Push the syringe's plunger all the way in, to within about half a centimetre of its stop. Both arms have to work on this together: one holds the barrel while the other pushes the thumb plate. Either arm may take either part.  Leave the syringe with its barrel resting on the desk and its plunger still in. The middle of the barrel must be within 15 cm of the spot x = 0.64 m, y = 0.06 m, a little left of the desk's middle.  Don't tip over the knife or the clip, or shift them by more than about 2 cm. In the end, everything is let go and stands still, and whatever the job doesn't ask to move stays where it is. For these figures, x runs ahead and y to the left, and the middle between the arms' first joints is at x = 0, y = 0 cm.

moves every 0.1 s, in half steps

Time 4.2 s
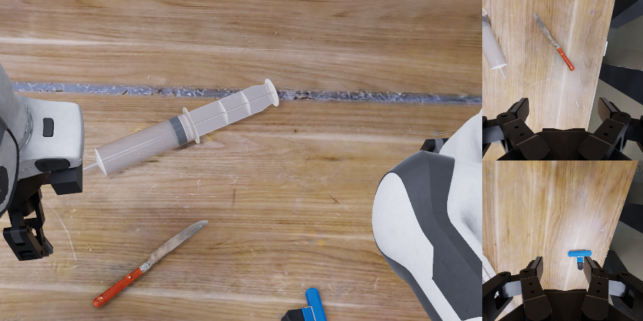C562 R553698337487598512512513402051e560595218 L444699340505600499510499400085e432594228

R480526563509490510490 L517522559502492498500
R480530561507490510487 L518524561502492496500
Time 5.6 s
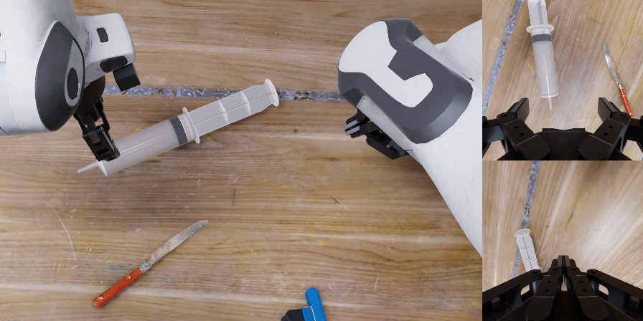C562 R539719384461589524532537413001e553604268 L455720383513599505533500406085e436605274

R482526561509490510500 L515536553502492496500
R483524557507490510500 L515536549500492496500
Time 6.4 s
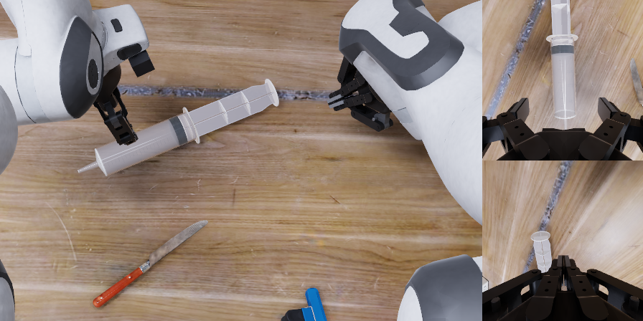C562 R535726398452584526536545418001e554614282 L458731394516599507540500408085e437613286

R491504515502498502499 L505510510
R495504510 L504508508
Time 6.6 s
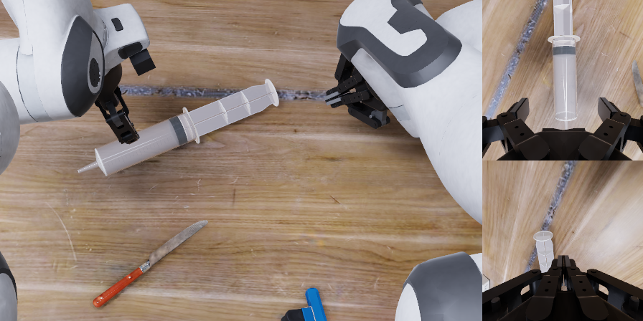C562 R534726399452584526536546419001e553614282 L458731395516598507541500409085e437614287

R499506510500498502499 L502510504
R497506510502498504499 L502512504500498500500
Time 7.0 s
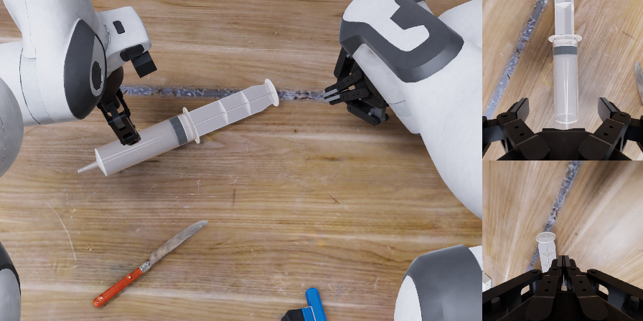C562 R534727402451583527536547420001e554616284 L458734395516599507541500409085e437615288

R496504508 L502508504
L502502504
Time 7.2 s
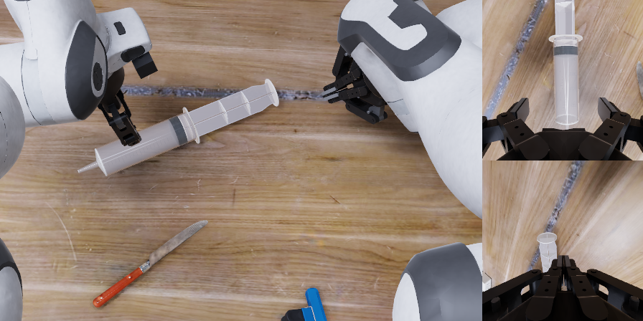C562 R534727402450583527537548420001e554617285 L458734396516599507541500409085e437615288

hold
hold
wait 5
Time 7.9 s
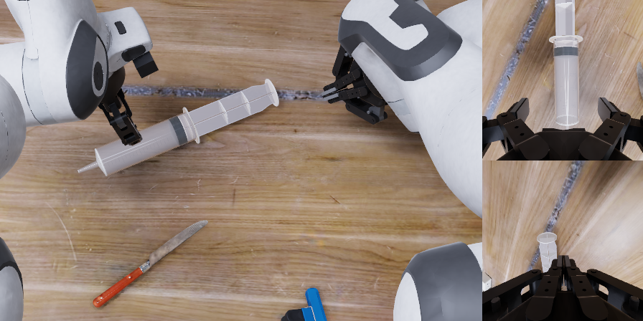C562 R534727402450583527537548420001e554617285 L458734396516598507542500409085e437616288

hold
R495510512 L506510498500498498500
R492520527 L512518497
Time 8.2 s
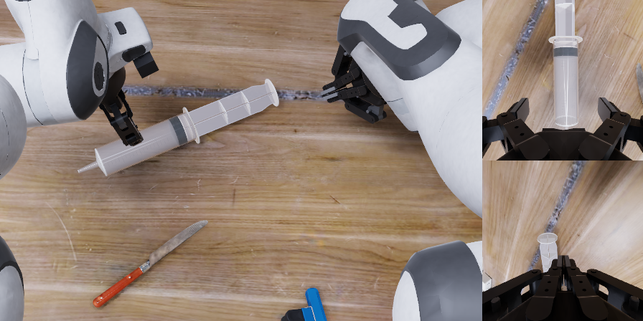C562 R533728404450582527537548420001e554618286 L459735396516598507542499409085e438616289

R487536547498498500499 L516534499
R485542555 L518540499
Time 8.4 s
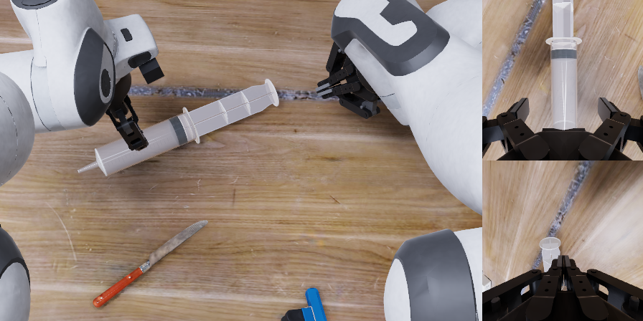C562 R532731407450582526537548420001e554621289 L460738395516598507542499409085e438617290

R489532545 L512532501
R488532541 L508530502502498500493
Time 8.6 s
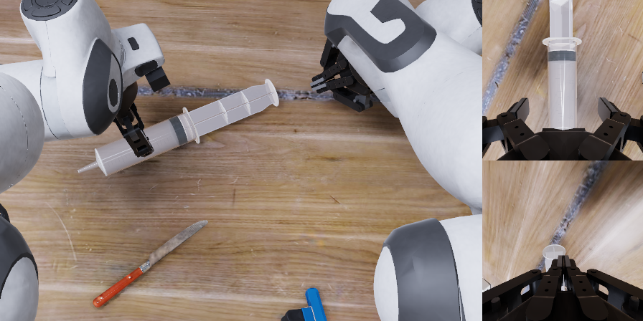C562 R530736412450582526537548420001e553627294 L462742395516598507542499409085e439619292

R486534543 L508532504502498500493
R486534539 L508532502500498500495
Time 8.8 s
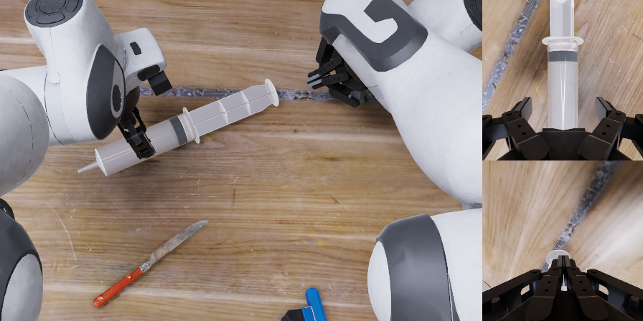C562 R529740417449582526537548420001e553633298 L463746395516598507543500410078e439621293

R486540537500498500499 L510532503
R486534533 L506526506
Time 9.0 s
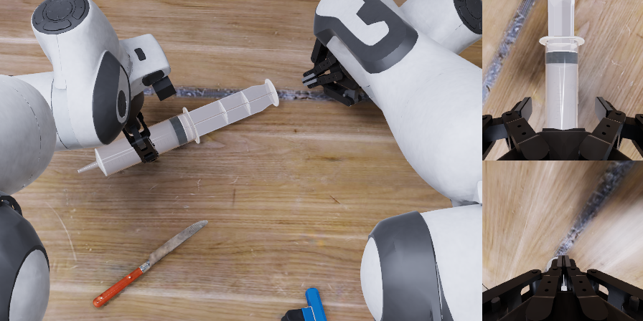C562 R527744421449582525538548421001e552638301 L463749396516598507543499410078e440622295

R486534535 L506528504
R493524520 L504520502
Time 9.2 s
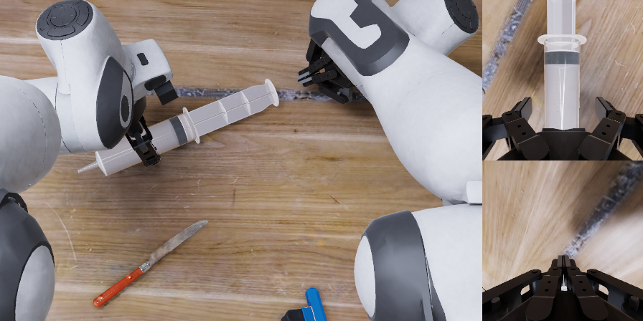C562 R526748424449582525538548421001e552643303 L464752396516598507544499410078e440624296

R495516510 L504510502
R492516506 L502506502
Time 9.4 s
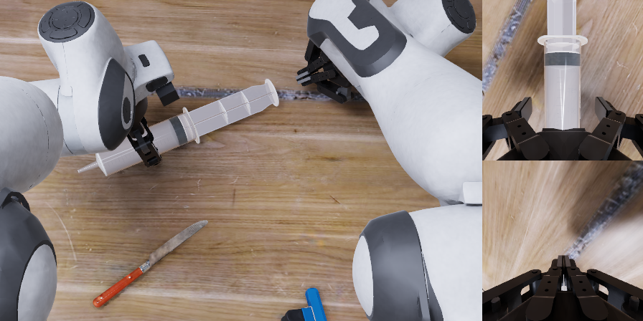C562 R526748424449582526538548421001e552644303 L464753396516598507544499410078e440624296

R492524508 L502512500502498500500
R493524510 L504512502
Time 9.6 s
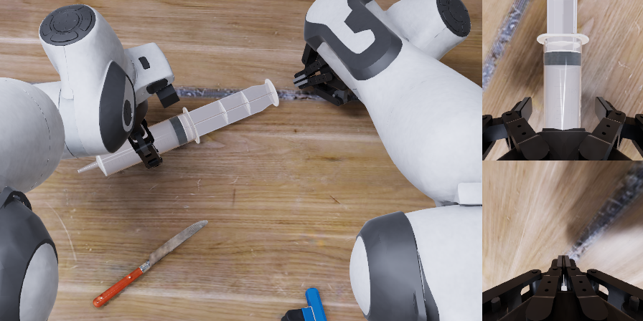C562 R525752425449582525538548421001e552647305 L464754396516598508544500410078e441625297

R496512508 L504508502
R494508506 L502506500
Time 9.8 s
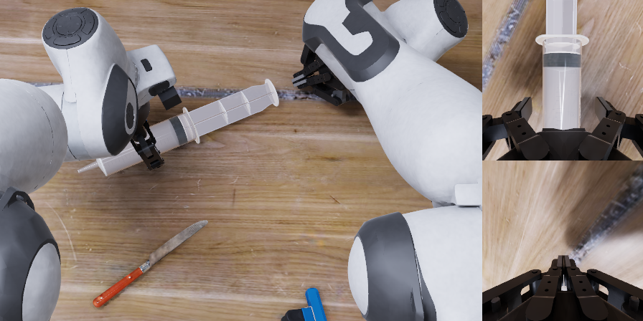C562 R525753426449582525538548421001e552649305 L465755396516598508544500410078e441626297

R496512502 L500506502
R496516502500498498499 L500508502
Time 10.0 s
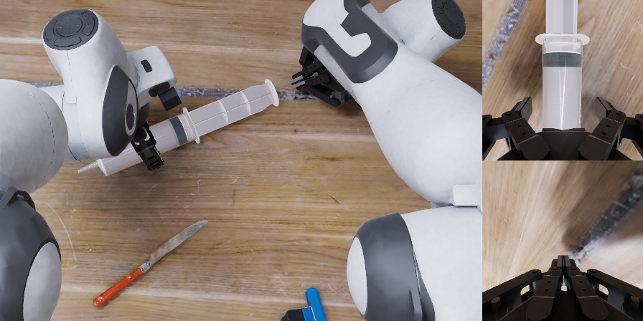C562 R524754426449582525538548421001e552650306 L465756396516598508544500410078e441626298

R496514502 L502506502
R496506502 L502504502500500498460
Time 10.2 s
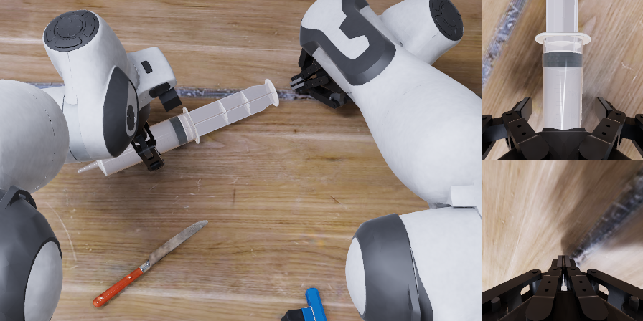C562 R524755426449582525538548421001e552651306 L465756396516598508544500410078e441626298

L502500500500500498460
L500500500500500500460
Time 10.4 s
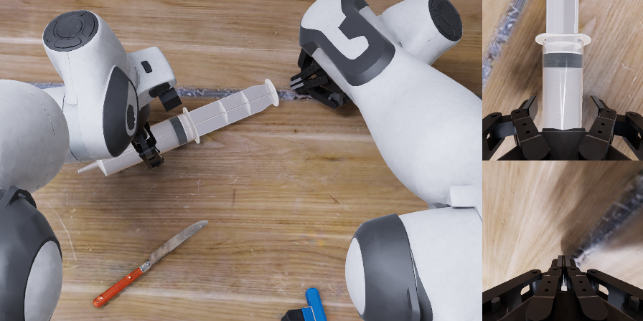C562 R524756426449582525539548421001e551651306 L465757396516598508545500410059e441627298

L500500500500500500460
L500500500500500500460
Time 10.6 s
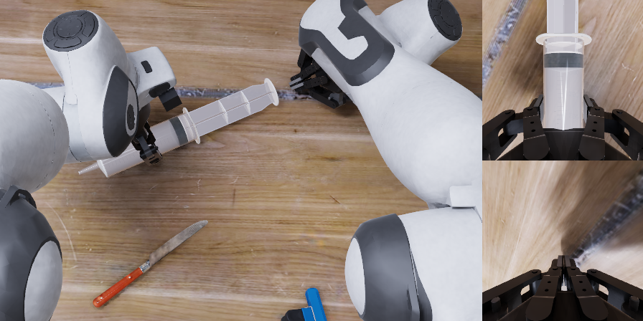C562 R524756426449582525539548421001e551651306 L465756396516598508545500410044e441627298

L500500500500500500460
L500500500500500500460
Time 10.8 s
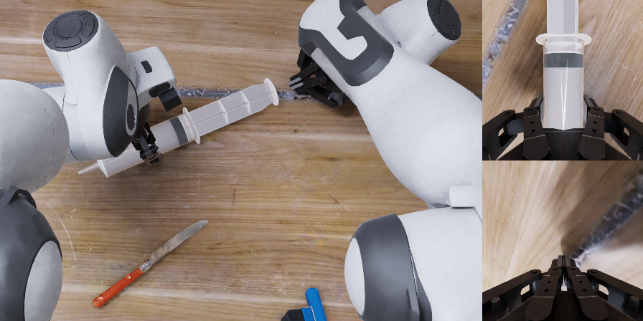C562 R524755426449582525539548421001e551651306 L465756396516598508545500410044e441627298

L500500500500500500460
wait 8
R492500496
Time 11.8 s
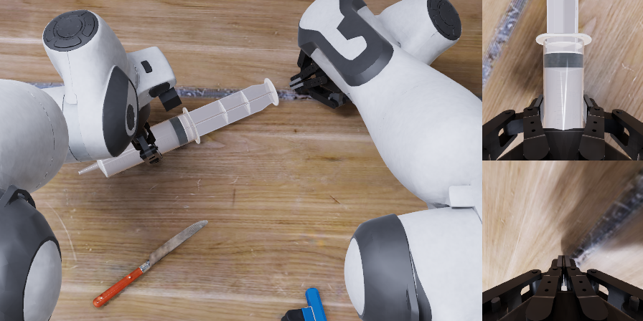C562 R524756426449582525539548421001e551651306 L465756396516598508545500410044e441627298

R486500493
R465500484
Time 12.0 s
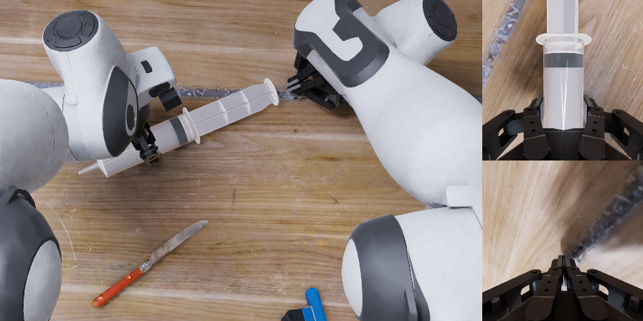C562 R522756425449583524539547421001e550650305 L465756396516598508545500410044e441627298

R453498479
R444500473
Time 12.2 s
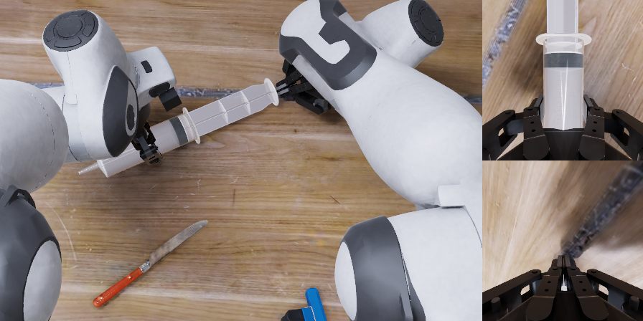C562 R518756423449583524539547421001e549648305 L465756396516598508545500410044e441627298

R446500473
R446500473
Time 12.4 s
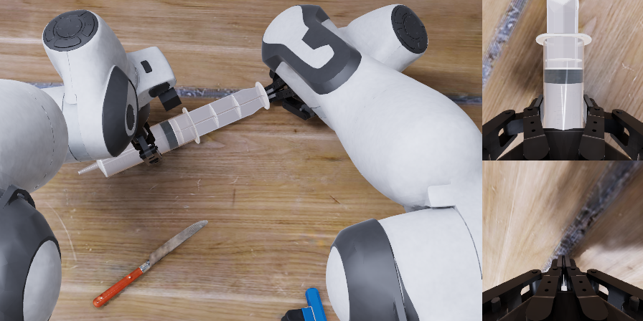C562 R511756420450583525539547421001e546646304 L465756396516598508545500410044e441627298

R444500471
R442500471
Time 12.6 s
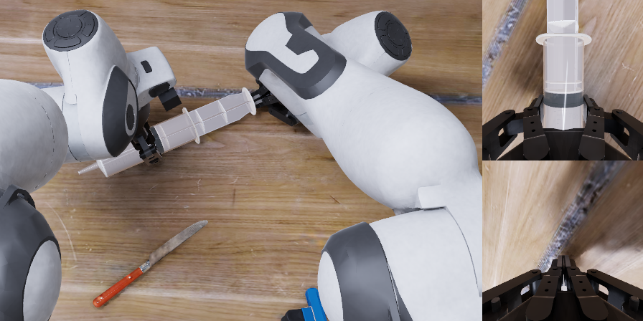C562 R507756418450583525539547421001e544645303 L465756396516598508545500410044e441627298

R442498471
R446498473
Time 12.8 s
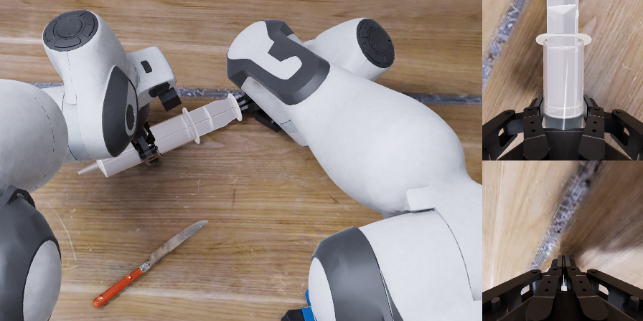C562 R500756415450583525539547421001e542643302 L465756396516598508545500410044e441627298

R457498479
R465498484
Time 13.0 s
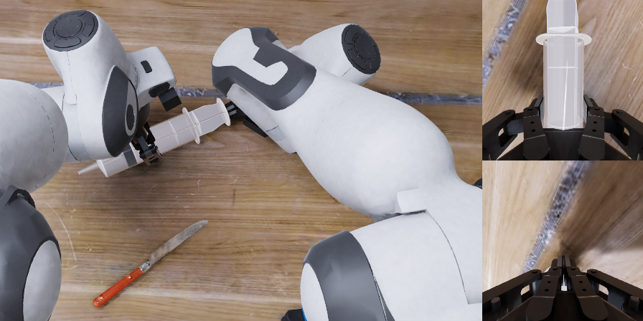C562 R496756413450583525539547421001e540642301 L465756396516598508545500410044e441627298

R479498491
R481498491
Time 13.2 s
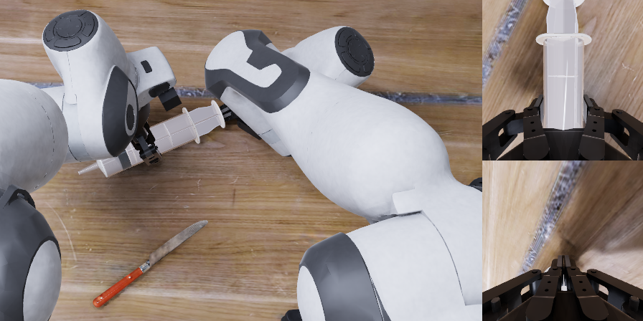C562 R494756412450583525539547421001e539642300 L465756396516598508545500411044e441627298

R481498491
R477498489
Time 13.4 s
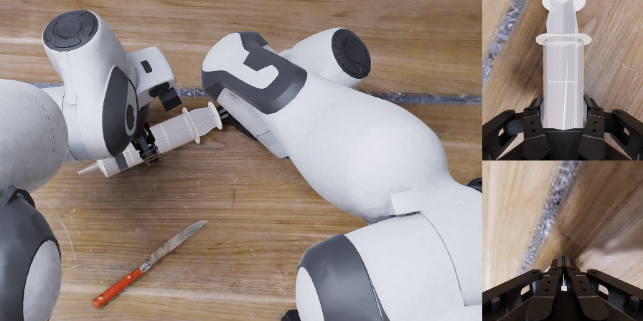C562 R493756411450583525539547421001e539641300 L465756396516598508545500411044e441627298

R479498491
R482498493
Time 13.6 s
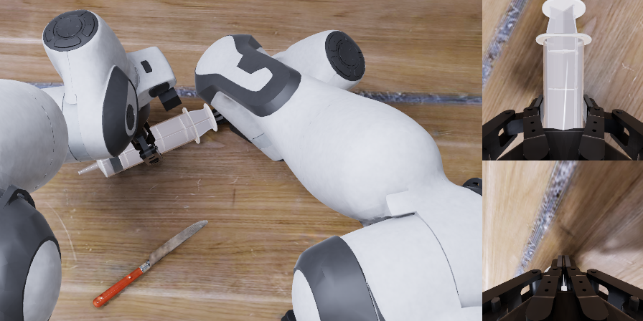C562 R491756410450583525539547421001e538641300 L465756396516598508545500411044e441627298

R488498497
R486498495
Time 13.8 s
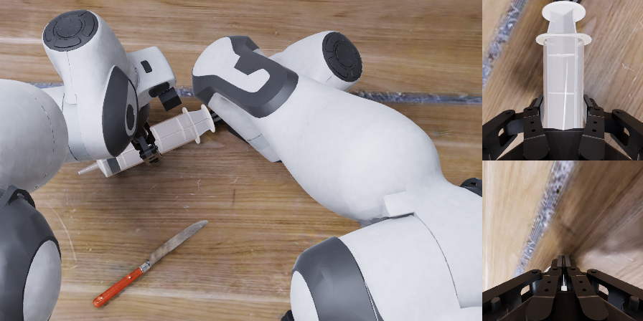C562 R490756410450583525539547421001e538641300 L465756396516598508545500411044e441627298

R486498495
R486498495
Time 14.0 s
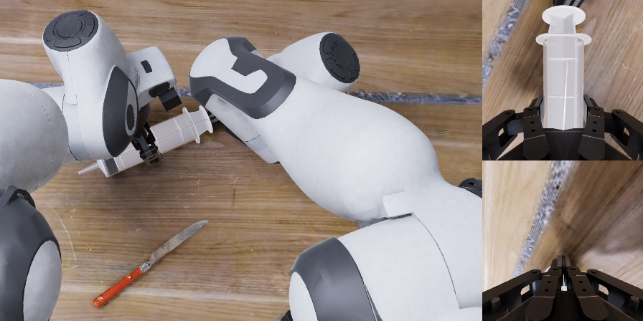C562 R489756409450583525539547421001e538641300 L465756396516598508545500411044e441627298

R492498498
R496498500
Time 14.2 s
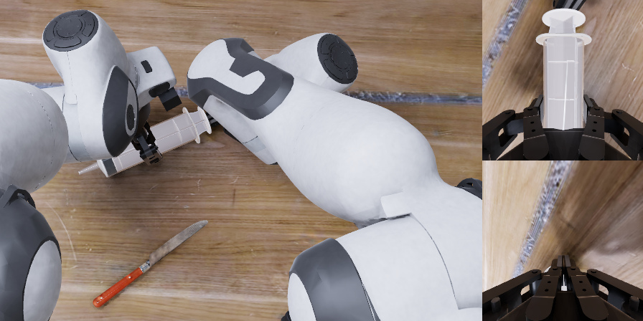C562 R489756409450583525539547421001e537641299 L465756396516598508545500411044e441627298

R496498500
R496498500
R496498500
R496498500
R496500500
R496500500
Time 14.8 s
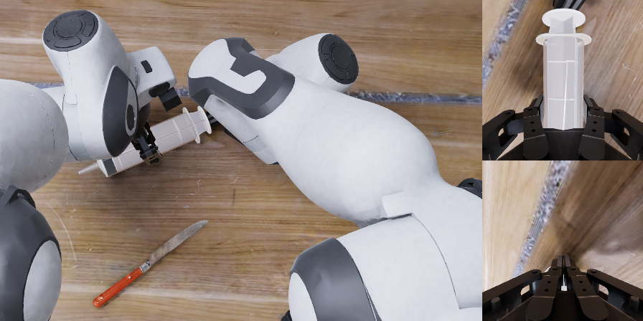C562 R488755409449583525539548421001e538641300 L465756396516598508545500410044e441627298

R508498506
R521494511
R533486516500500500540 L500500500500500500540
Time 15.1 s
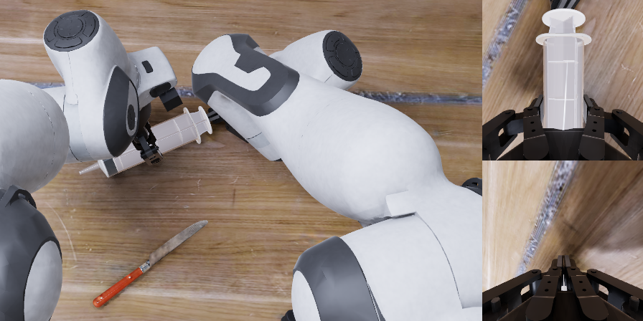C562 R490754411449582525538548421002e539640300 L465756396516598508544500410044e441627298

R541480518500500500540 L498500500500500500540
R533472514500500498540 L498500500500500500540
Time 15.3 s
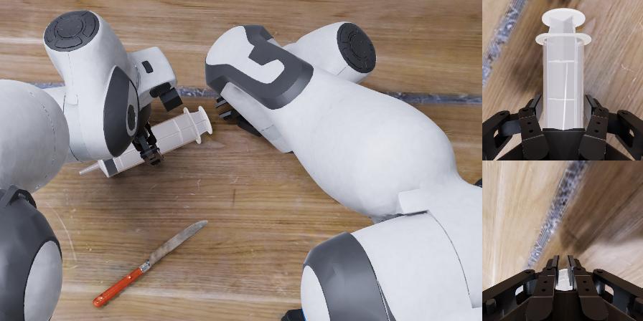C562 R494752412449582525538548421016e540639300 L465757396516598508544500410057e441627298

R527468510498500498540 L498498500500500500533
R520466507498500498540 L496482498500500500523
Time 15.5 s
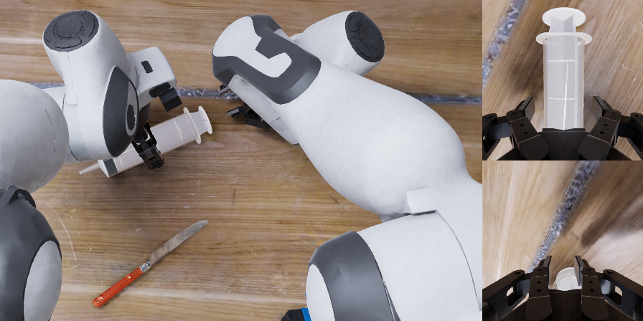C562 R496749413449582525538548421029e541638299 L465757396516598508545500410071e441627298

R520464507500500498540 L494466496500500500514
R520462505500500498540 L490438493
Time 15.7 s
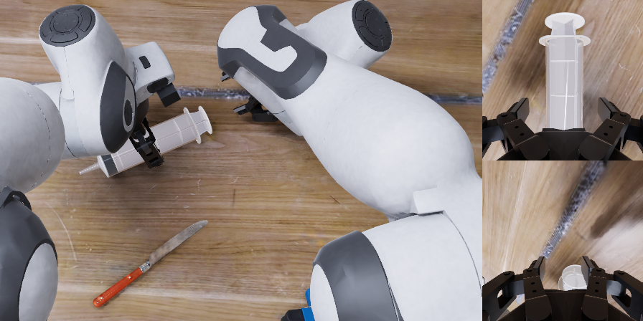C562 R497745414449582525538548421045e542636298 L465754397517598508545500410085e440625297

R518462503498500498540 L485424491
R514460501498500498531 L483418489
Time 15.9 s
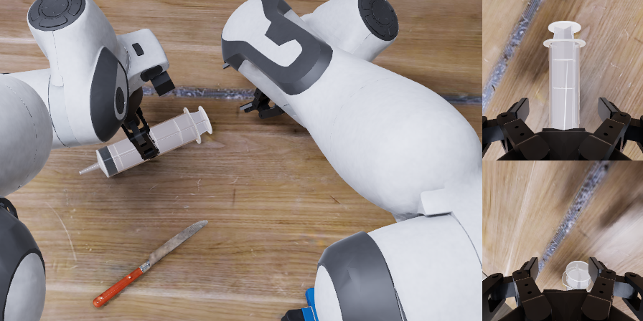C562 R499739415449582525538548421066e542633297 L463744396517598508545500410085e439620292

R512460503500500498523 L483420489
R510470499500500498515 L487440491
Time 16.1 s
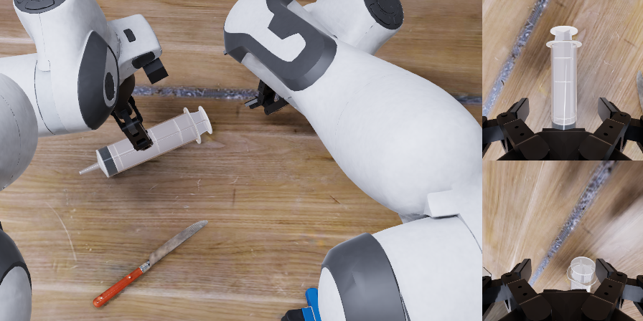C562 R499735415449582525538548421079e543632296 L462737395517598508544500410085e439616289

R510480499498500498506 L490456493
R508496500 L494482494
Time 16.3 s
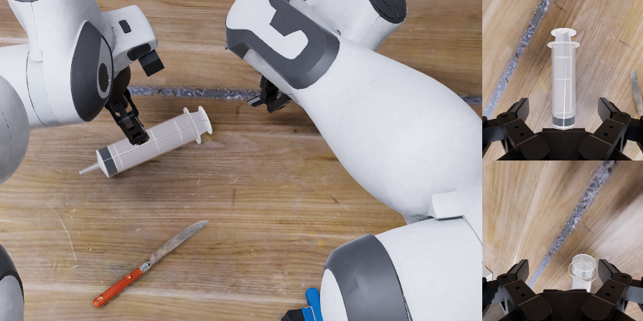C562 R500733415449582525539548421085e543630295 L461732395517598508544500410085e438614287

R506502500 L496496496
R506504500
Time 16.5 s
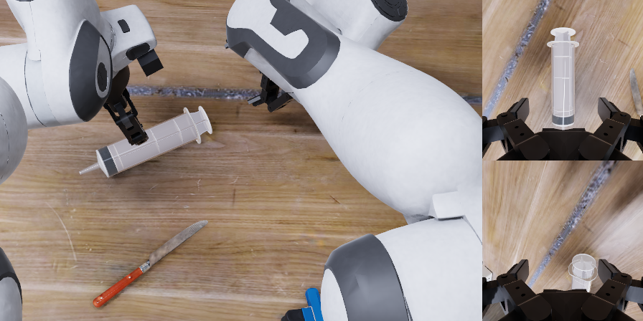C562 R500732415449582524539548421085e543630295 L461732394517598508544499410085e438614286

R506504500
R506502502
R506502502
